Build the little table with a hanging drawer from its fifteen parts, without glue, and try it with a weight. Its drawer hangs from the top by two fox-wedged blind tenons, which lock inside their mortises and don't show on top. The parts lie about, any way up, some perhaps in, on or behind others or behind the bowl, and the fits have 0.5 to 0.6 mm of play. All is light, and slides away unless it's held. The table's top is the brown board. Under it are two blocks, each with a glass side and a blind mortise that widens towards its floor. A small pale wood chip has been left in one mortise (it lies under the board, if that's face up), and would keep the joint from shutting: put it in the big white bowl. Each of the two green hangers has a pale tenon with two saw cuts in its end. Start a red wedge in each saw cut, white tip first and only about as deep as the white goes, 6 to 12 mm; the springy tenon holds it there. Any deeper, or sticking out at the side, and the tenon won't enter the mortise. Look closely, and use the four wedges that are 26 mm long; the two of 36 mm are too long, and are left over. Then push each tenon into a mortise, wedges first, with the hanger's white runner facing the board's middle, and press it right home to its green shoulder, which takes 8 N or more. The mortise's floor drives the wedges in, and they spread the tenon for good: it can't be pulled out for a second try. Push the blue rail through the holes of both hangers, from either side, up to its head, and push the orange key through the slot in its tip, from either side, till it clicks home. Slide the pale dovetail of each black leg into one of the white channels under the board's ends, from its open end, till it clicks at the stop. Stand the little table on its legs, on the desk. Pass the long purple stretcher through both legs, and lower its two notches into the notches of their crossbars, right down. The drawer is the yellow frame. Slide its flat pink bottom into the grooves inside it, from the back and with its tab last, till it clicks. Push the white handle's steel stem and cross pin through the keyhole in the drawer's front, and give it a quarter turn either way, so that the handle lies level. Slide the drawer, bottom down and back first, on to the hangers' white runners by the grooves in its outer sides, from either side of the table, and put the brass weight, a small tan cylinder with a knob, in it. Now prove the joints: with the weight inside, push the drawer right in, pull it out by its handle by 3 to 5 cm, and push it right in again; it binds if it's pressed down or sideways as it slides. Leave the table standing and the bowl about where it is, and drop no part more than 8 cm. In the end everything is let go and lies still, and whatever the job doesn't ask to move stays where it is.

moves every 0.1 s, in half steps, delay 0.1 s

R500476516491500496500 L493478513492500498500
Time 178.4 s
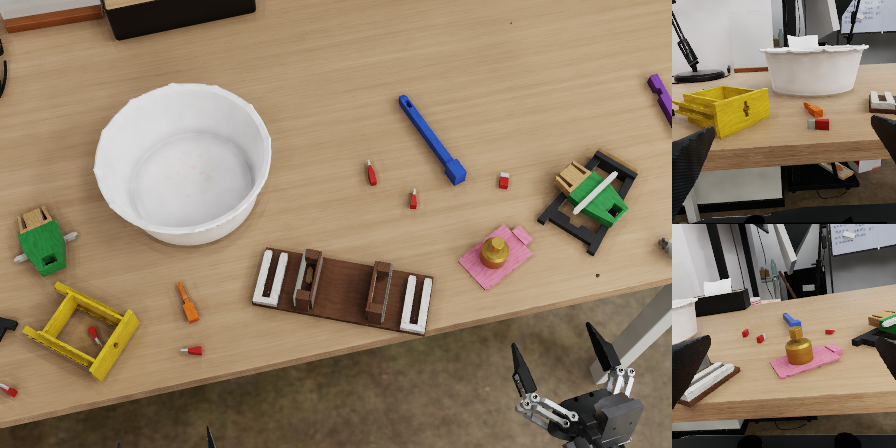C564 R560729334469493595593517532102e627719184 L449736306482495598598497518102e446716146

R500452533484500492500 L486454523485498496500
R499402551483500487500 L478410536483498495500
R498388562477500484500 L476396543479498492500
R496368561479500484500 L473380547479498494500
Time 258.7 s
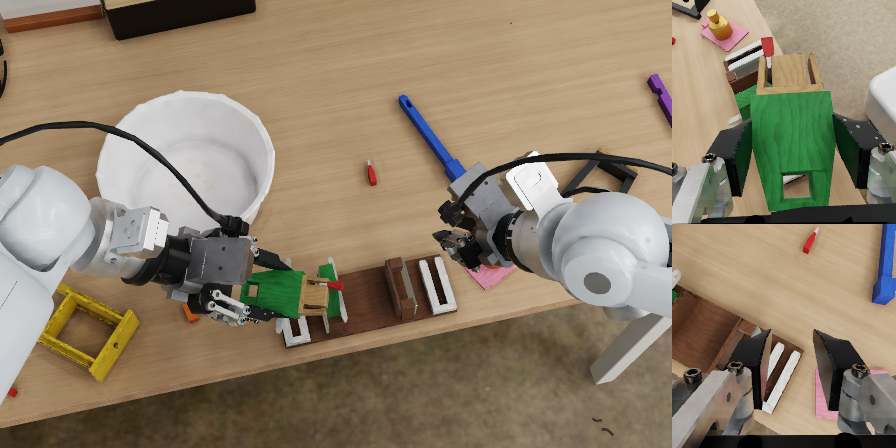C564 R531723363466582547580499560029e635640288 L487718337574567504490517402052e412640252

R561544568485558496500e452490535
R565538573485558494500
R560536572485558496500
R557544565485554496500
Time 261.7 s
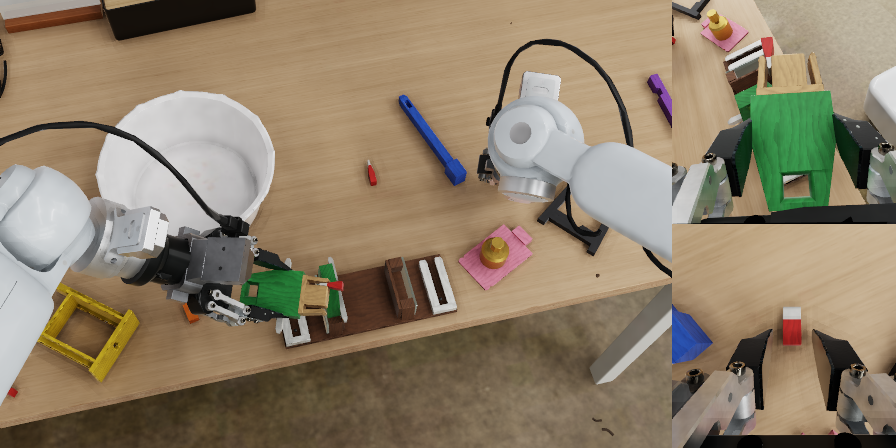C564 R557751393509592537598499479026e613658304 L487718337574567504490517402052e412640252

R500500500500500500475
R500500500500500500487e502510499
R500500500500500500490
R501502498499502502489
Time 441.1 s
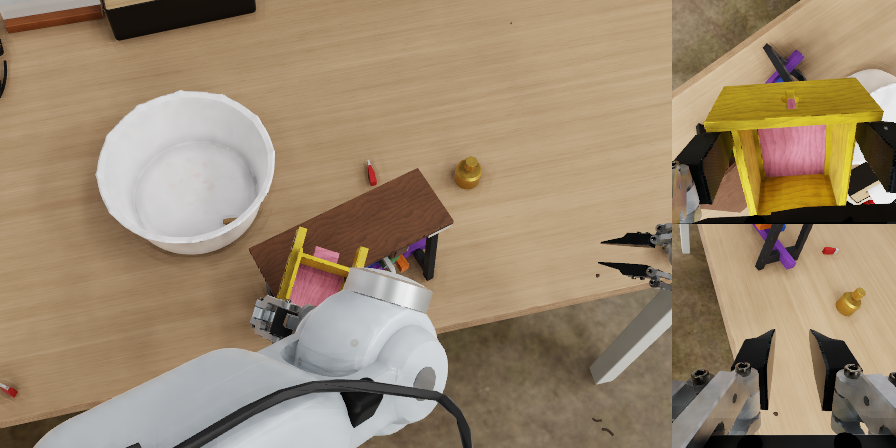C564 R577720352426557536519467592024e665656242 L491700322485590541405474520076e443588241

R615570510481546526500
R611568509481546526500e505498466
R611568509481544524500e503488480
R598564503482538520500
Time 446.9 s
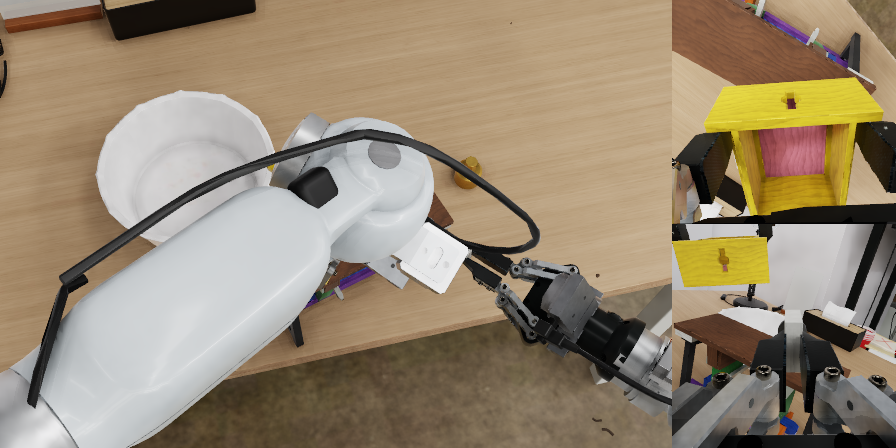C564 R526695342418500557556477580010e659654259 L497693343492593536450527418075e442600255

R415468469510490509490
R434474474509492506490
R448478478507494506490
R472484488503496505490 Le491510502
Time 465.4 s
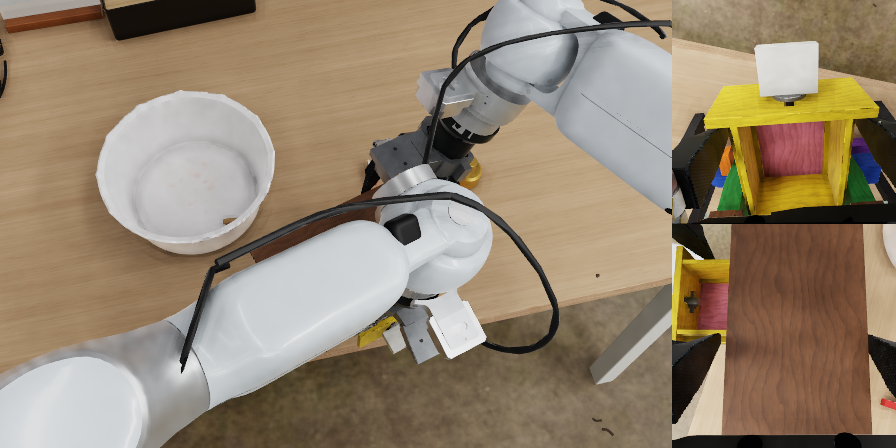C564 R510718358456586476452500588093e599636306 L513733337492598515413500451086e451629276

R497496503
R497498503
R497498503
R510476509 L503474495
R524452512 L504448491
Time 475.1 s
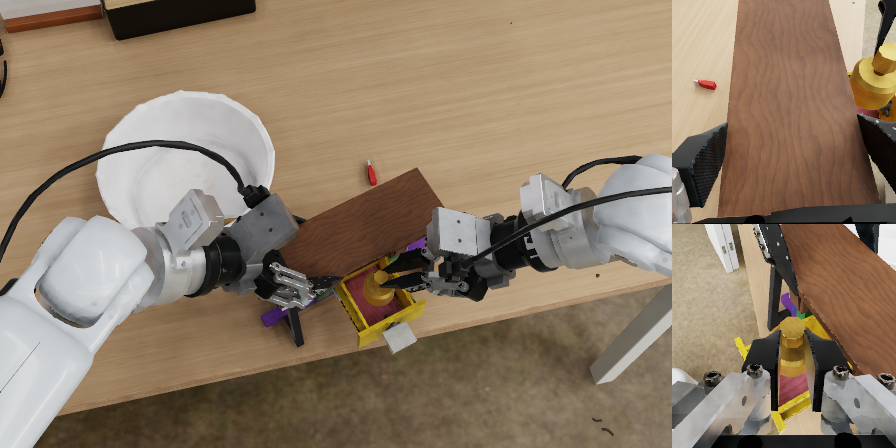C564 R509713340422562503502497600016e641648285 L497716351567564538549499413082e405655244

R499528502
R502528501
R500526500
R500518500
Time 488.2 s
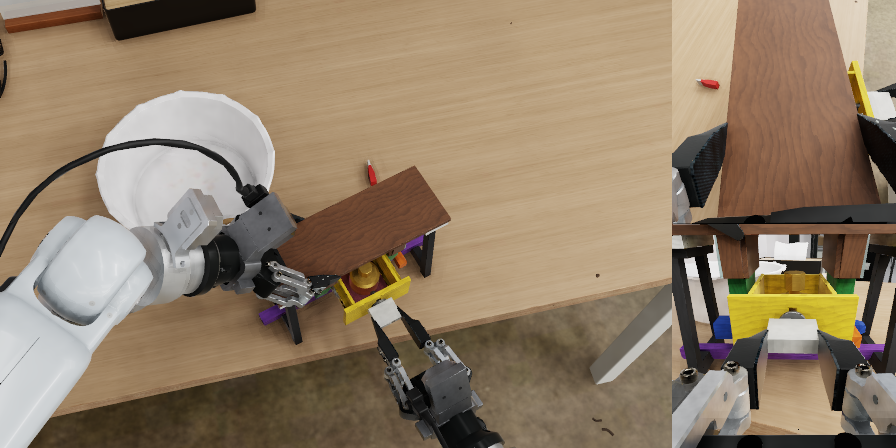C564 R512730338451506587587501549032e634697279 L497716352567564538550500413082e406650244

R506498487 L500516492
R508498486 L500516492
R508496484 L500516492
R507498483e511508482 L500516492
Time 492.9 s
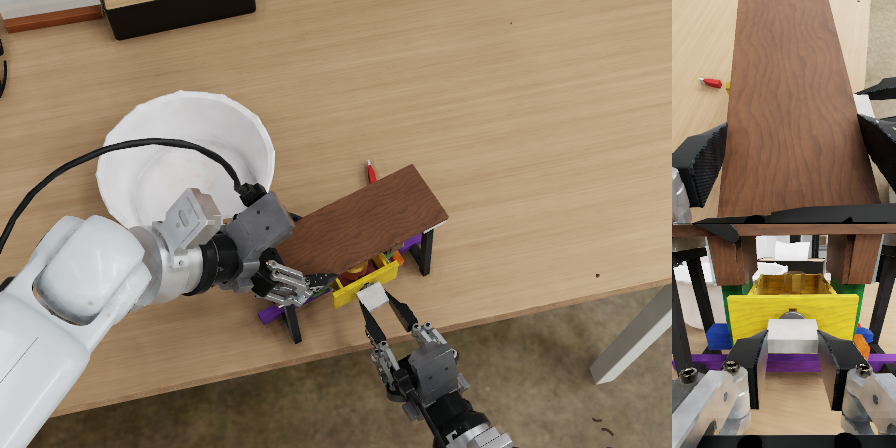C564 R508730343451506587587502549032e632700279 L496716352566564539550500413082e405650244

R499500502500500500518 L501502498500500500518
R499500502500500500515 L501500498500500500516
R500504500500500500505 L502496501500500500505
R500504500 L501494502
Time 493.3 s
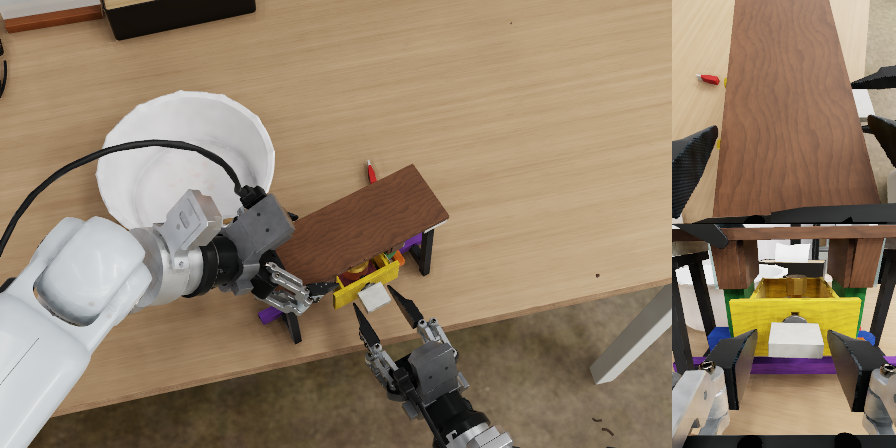C564 R508729343451506587587502549048e632700279 L496717351566565538550500413099e406650244

R502506501 L501494502
R502504501 L501494502
R510492484 L486472492
R519480468 L469452484
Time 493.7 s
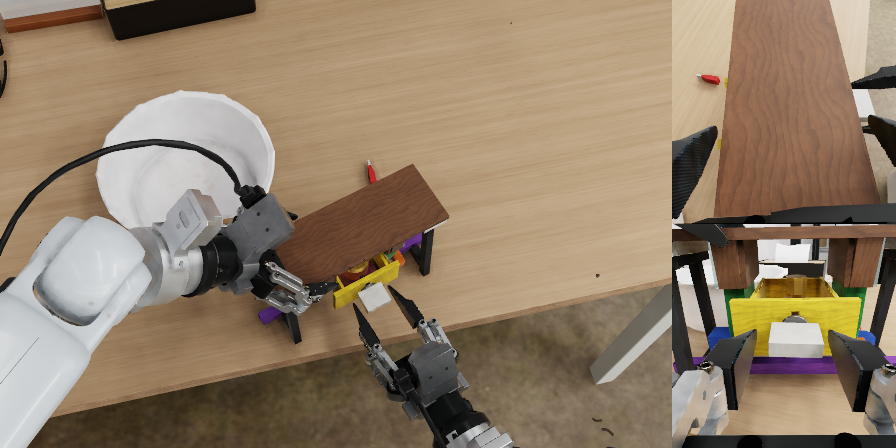C564 R509729343451506587587502549049e632699278 L496716351566565538550500413099e405650243

R521474458 L458440481
R520474456 L461442477
R512484472 L461442477
R501496488 L461442477
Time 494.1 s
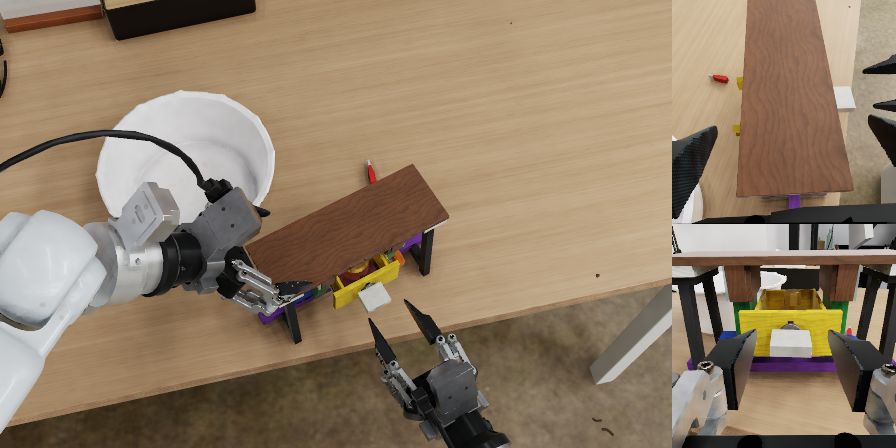C564 R513724336451506587587502549049e636697276 L488705347566565538550500413099e402646237

L476466488
L494488498
hold
hold
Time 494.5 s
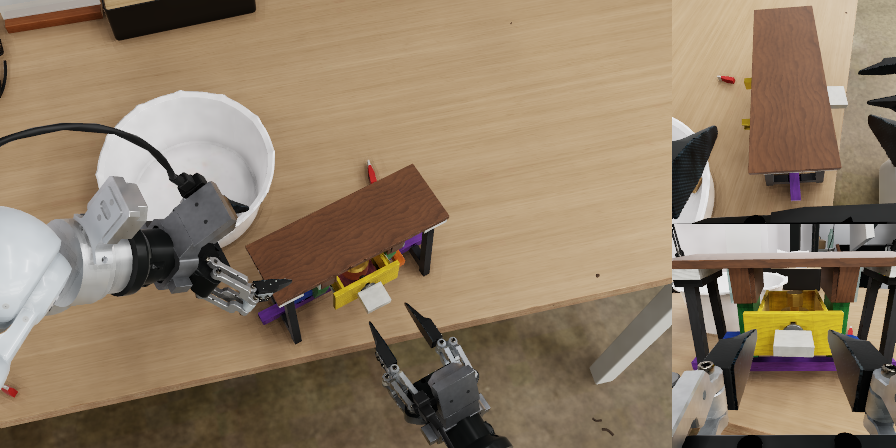C564 R513724335451506587587502549049e637697276 L484699345566564539550500414099e400644233

hold
hold
hold
hold
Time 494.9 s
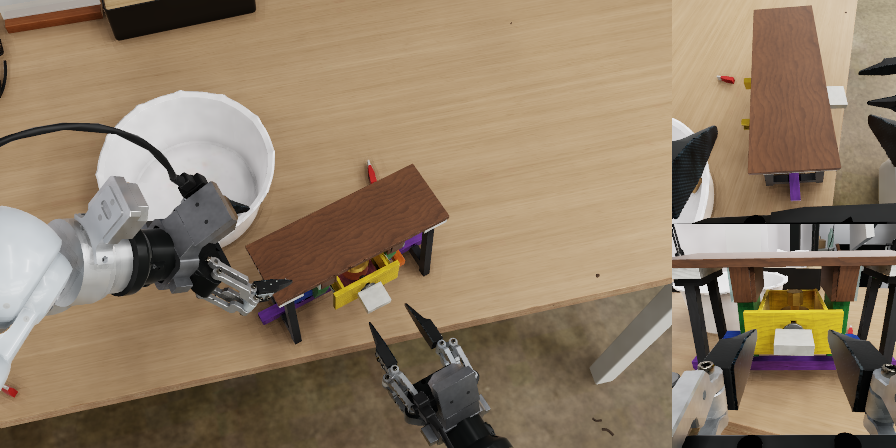C564 R513724335451506587587502549049e637697276 L484699345566564539550500414099e400644233

hold
hold
hold
hold
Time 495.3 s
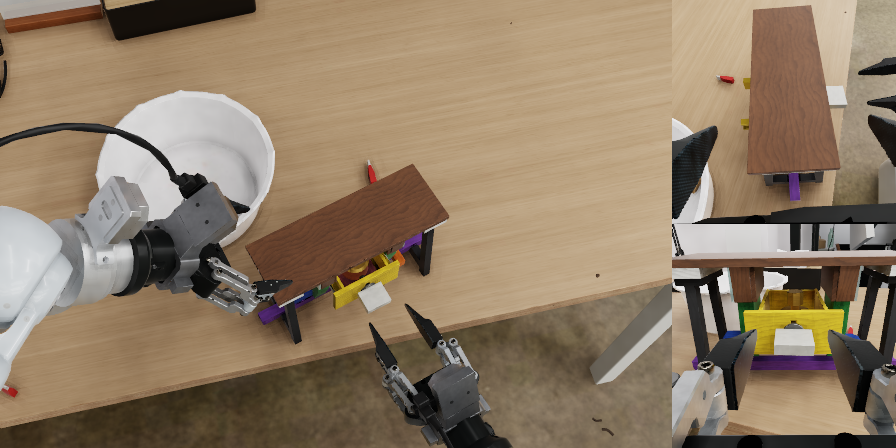C564 R513724335451506587587502549049e637697276 L484699345566564538550500413099e400644233

hold
hold
hold
hold
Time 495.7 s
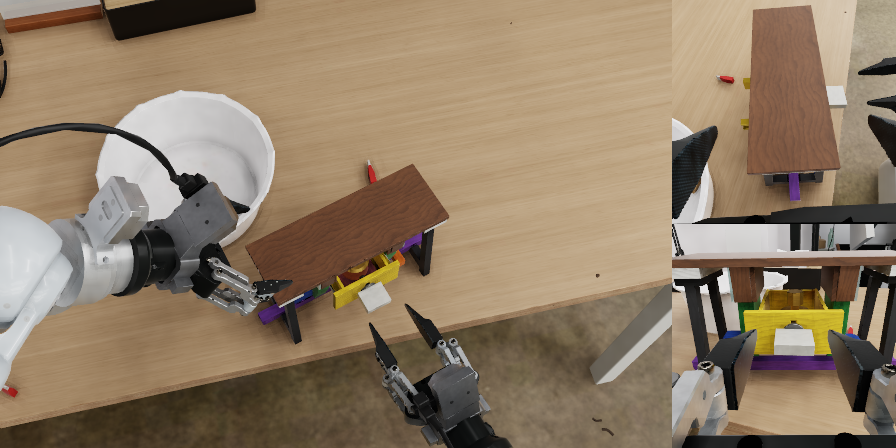C564 R513724335451506587587502549049e637697276 L484699345566564538550500413099e400644233

done
